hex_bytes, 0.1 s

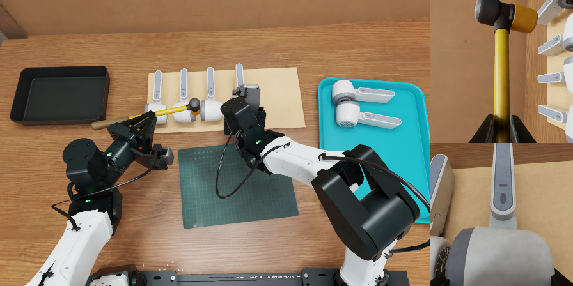R 54 743 379, -5 62 79, 100 8 0, 51. L -156 606 288, 48 18 86, 4 97 -23, 13. Camera 801, -2 94 35, 100 2 0

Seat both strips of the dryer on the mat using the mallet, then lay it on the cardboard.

7E780081B7F77FC7FB91D800800800800800800FFF
